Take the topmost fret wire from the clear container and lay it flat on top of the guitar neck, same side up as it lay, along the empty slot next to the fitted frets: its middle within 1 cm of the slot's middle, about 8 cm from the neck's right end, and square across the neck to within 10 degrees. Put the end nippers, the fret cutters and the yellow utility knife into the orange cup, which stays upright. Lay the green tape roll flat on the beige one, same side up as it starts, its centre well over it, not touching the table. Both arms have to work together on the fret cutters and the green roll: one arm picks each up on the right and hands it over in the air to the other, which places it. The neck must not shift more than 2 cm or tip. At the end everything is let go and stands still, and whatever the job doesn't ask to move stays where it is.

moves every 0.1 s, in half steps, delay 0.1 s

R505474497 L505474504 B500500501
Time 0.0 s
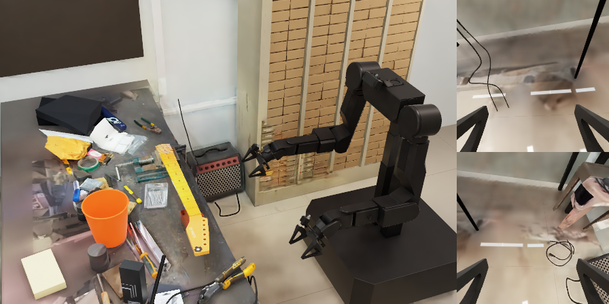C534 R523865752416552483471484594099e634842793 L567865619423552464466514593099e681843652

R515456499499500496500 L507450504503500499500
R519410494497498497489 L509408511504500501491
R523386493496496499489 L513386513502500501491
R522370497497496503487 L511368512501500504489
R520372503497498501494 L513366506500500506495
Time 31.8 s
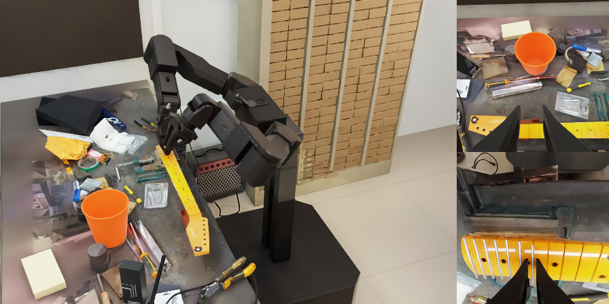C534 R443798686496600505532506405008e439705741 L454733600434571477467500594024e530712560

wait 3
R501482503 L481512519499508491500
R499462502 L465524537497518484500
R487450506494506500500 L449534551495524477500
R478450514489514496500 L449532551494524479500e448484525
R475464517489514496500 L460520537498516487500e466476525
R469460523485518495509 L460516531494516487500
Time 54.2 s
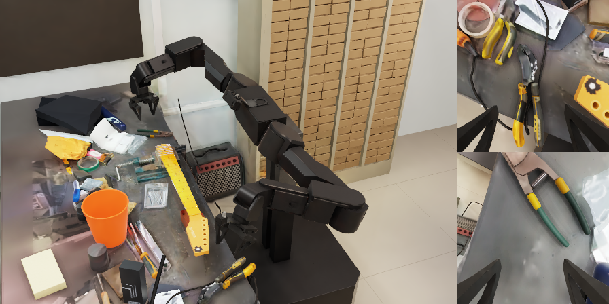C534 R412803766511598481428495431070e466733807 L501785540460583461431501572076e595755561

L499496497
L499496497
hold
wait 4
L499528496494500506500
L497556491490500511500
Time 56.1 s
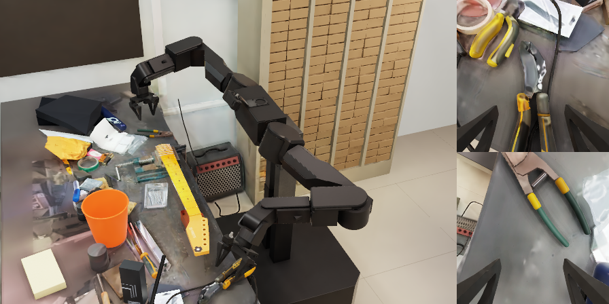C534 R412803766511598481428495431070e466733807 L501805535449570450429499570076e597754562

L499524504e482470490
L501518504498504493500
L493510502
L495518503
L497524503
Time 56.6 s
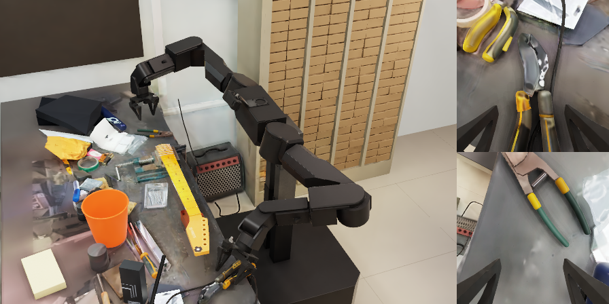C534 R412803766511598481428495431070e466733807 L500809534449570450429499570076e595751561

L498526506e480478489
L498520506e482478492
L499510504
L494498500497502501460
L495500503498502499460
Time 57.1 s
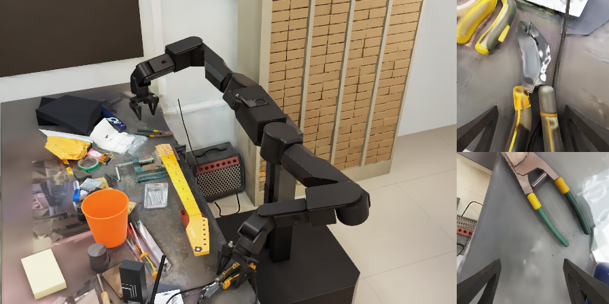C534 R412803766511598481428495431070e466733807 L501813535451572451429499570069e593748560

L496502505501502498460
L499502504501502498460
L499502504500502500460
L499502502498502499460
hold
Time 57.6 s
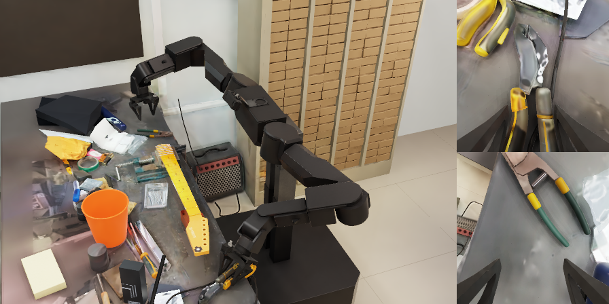C534 R412803766511598481428495431070e466733807 L500812535450571451429499571052e592748559

hold
hold
hold
L499466504503504499490
L500432506504506495490
L497398503503506499490
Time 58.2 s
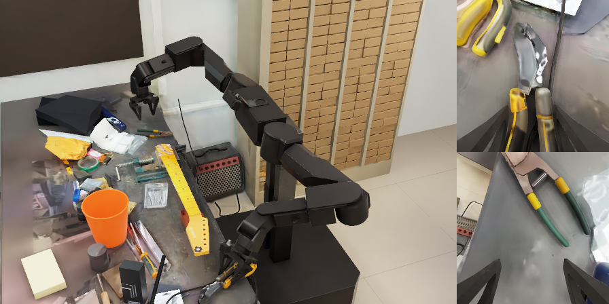C534 R412803766511598481428495431070e466733807 L501810536452575454431501573051e593748560

L497384503501508503490
L489386509500514500490
L481388513501518498490
L465390518499524497490
L447388520495530496490
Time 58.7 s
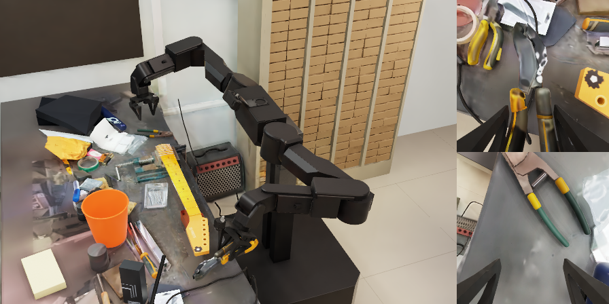C534 R412803766511598481428495431070e466733807 L499788541454582466443502582051e596748562

L437398523495534496490
L439408524497534497490
L442418523497532495490
L441422525497532495490
L437428525497532495490
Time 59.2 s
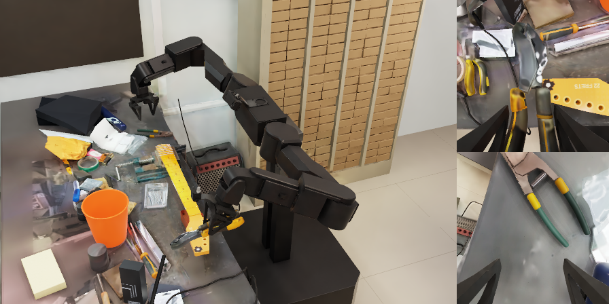C534 R412803766511598481428495431070e466733806 L486770549455587479473509596051e584746556

L435432525496532494490
L436440523494532494490
L436442523492532493490
L463462511497516497490
L462468506493514496490
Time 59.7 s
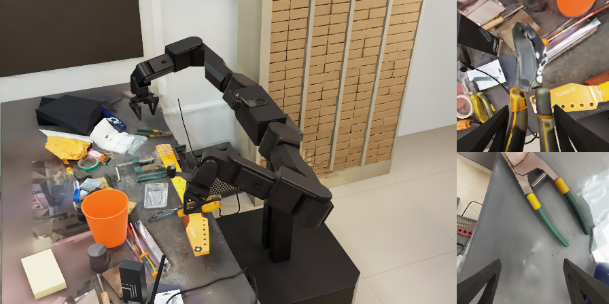C534 R412803766511598481428495431070e466733806 L471759557457590487503516599051e567740550

L453476514493526489490
L434464522489532488490
L432456522486530491490
L435462516488528492490
L437468513486528491490
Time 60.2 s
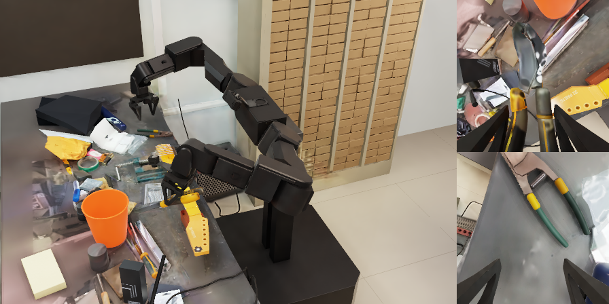C534 R412803766511598481428495431070e466733806 L458755562465593487532525591051e550727552

L436468515487528489490
L435468516487528489490e429432535
L434464516486526491490e427432541
L437462513486526491490
L432470513488526492490
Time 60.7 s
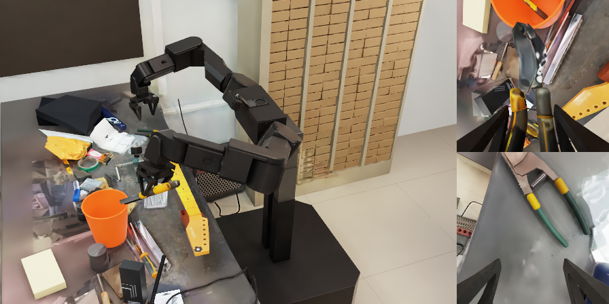C534 R412803766511598481428495431070e466733806 L442751567472594482561532572051e530714559

L429482512487524489490
L428502514488524485490e408458562
L427510511491522484490e407460570
L453500497491510489490
L456504494497504495490
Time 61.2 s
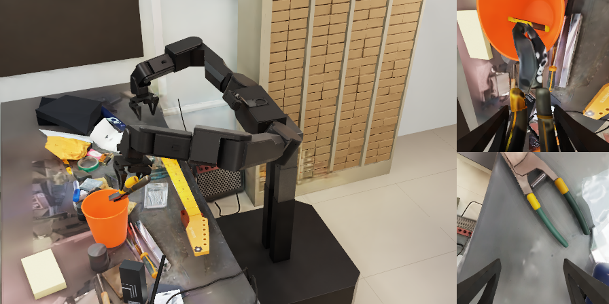C534 R412803766511598481428495431070e466733806 L425752573480595477582529549051e508706572

L457526496497508489490
L444546503497508484490e414510558
L460528506499504491490e441500550
L472520497494500492490
L470526494499502489490
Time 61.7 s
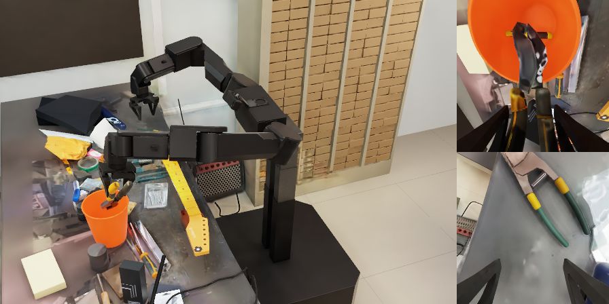C534 R412803766511598481428495431070e466733806 L415761575488596476590521539051e491708583

L468536500499500489490
L470546509498498487490
L482534503499498489490
L480524497498494493490
L489512496499496496490
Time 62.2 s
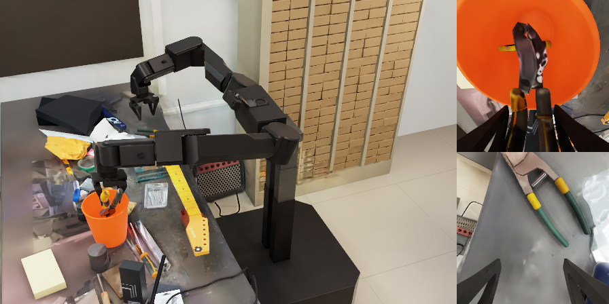C534 R412803766511598481428495431070e466733807 L409772578499597476593510536051e479715591

L491510497499496497490
L492506497501496498490
L492510499501496496490
L492510499
L492506497499498497490
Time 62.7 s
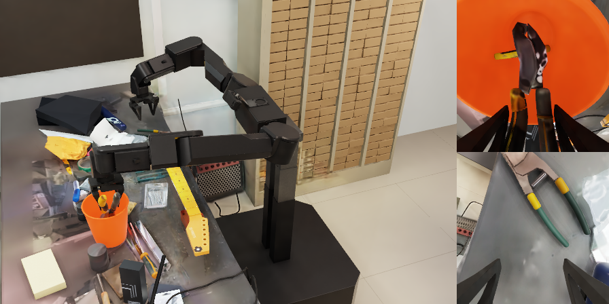C534 R412803766511598481428495431070e466733807 L408777579504597476593505537051e474720596

L496502494
L491500495498496499490
L495502496499496497490
L494500492494496498490
L498494493
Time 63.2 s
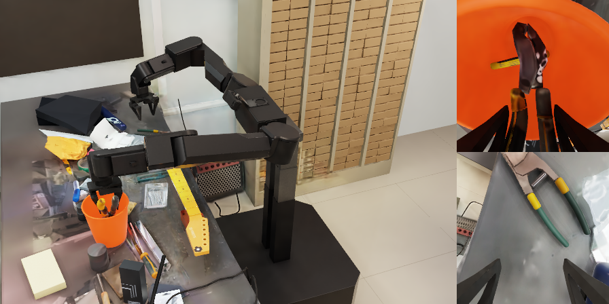C534 R412803766511598481428495431070e466733807 L407781580508597476593502537051e470724600

L499486491
L499486491
L499486491
L499486491
L499486491
L498486493
L497488495
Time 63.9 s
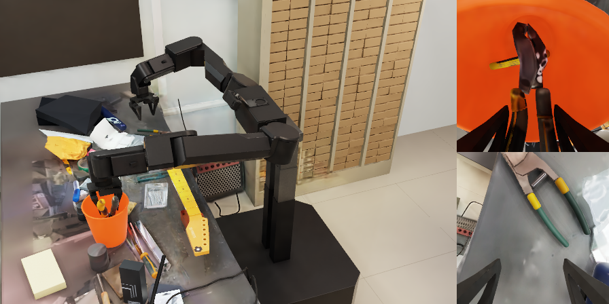C534 R412803766511598481428495431070e466733807 L407781580508597476593502537051e470724600

L499492496
L501496498
hold
hold
hold
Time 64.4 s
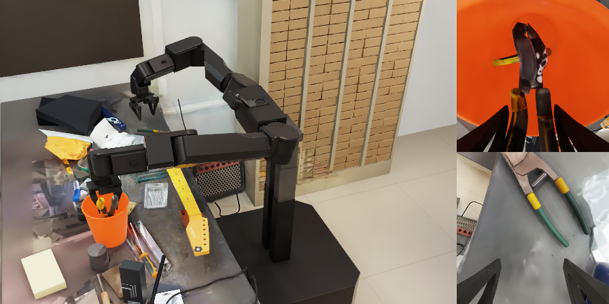C534 R412803766511598481428495431070e466733807 L406780579507597475592503538051e470724600

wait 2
L502506501
L502512501
L502514501
L503518499e507508479
L503522497e508510475
L503526503506500500490
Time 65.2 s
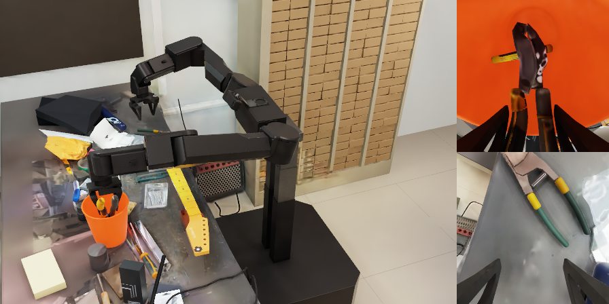C534 R412803766511598481428495431070e466733807 L407780578508596472592504538051e470724600

L506528500
L506526502
L504524499
L504526499
L504526499
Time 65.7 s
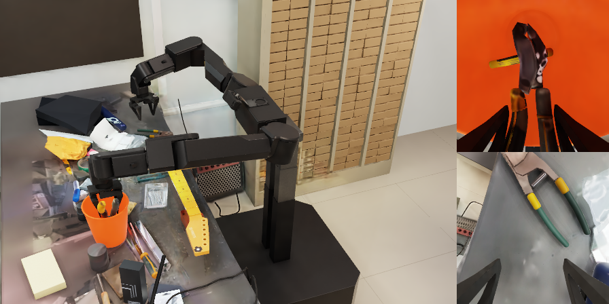C534 R412803766511598481428495431070e466733807 L407783578507596473592504538051e471724597

L504526499
L504526501
L504526501
L504526501
L504526499
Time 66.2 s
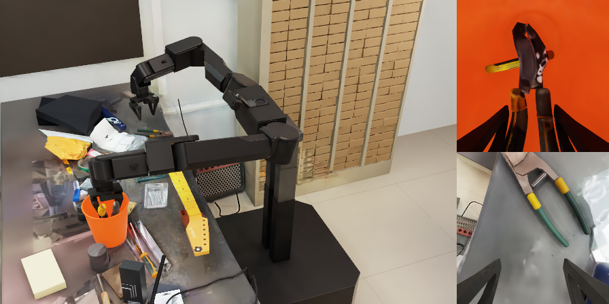C534 R412803766511598481428495431070e466733807 L407786578507596473592504538051e471725596

L504528499
L506530500
L506528500
L506530500
L500500500500500500490
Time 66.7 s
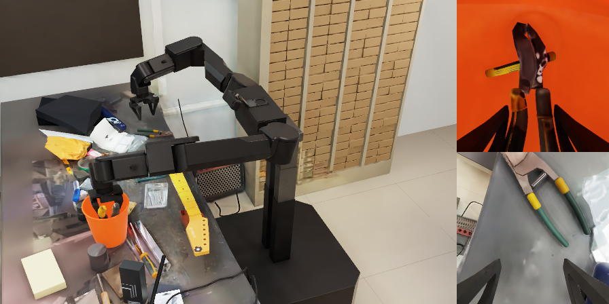C534 R412803766511598481428495431070e466733807 L406787578506596473592505538051e471726596

L500500500
L499504502
L499506502
L499506502
L499506502
R506500489500490500500 L499506502
R509500480500480500500 L500506500
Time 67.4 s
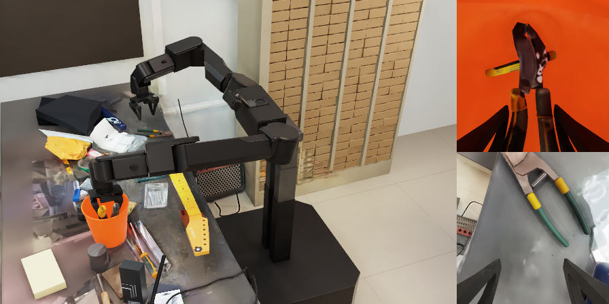C534 R412803766511598481429494430070e466733806 L406787578506596473592505538051e471726596

R516502470503470499500 L500506500
R516498463502464501500 L501506503
R517496455502460501500 L499504502
R519496456503460499500e483502488 L501504503
R518496458503462499500e482506490
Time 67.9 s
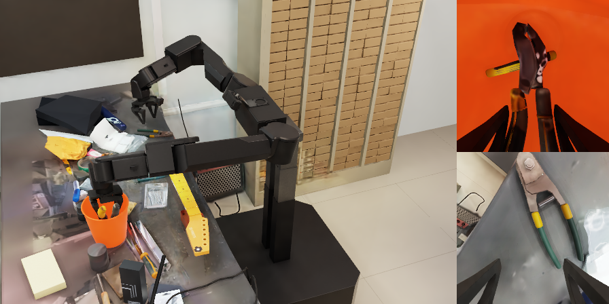C534 R416804760515598484448495415070e464731805 L406787577506596473592505538051e471726596

R520502452498464499500
R515502469503474499500
R511502472503478499500
R509502473502478501500
R511500474503478499500
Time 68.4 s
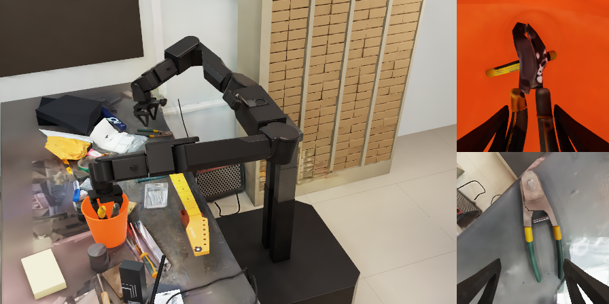C534 R418803753518598487468493406070e462732804 L406787577506596473592505538051e471726596

R509500478503480499500e488506492
R509500480502482501500e487508494
R512504477500482500500
R511502478501482498500
R508502482503486499500
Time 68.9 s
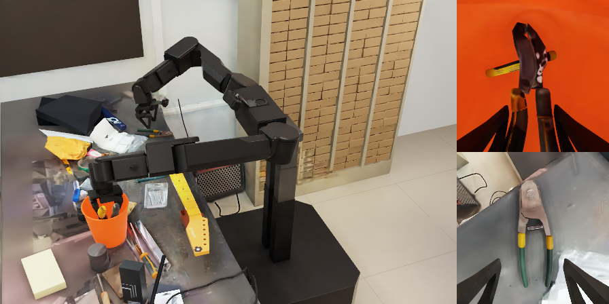C534 R420803750519598490481494402070e461732803 L406787577506596473592505538051e471726596

R504502487503492499500
R505502491503494499500
R503502492
R503502492
R503502492
R502502494
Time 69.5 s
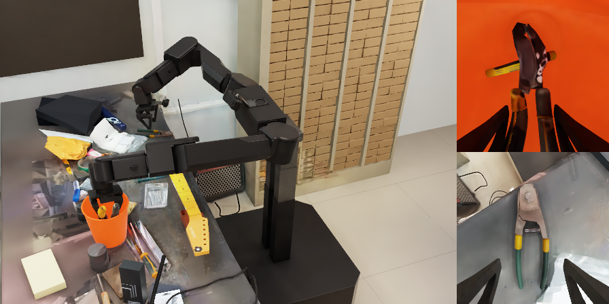C534 R420803749520598491484494401070e460732802 L406787578506596473592505538051e471726596

R502502494
hold
hold
hold
hold
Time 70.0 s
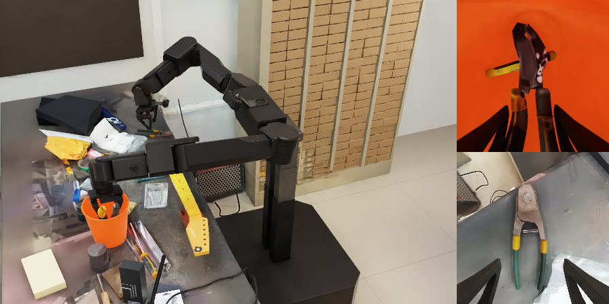C534 R420803748520598492486495401070e460732801 L406787578506596473592505538051e471726596

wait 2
R502506501
R504512499502500501500
R506510500504500501500
R507510498
R505512497503498503500
R504512499
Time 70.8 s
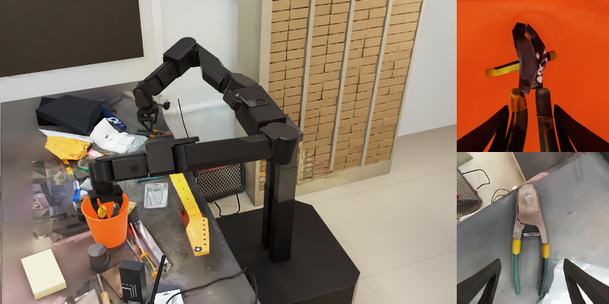C534 R421806748518598494487497401070e459732801 L406787578506596473592505538051e471726596

R505508497
R503510499502498501500
R505510497
R503510497502500501500
R504512499502500501500
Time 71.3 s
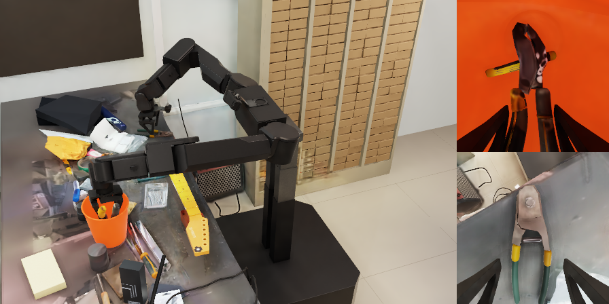C534 R422809748518598497488499401070e458733801 L406787578506596473592505538051e471726596

R503510497e497516503
R501510496e497516503
R499510497
R498504499
R498504499
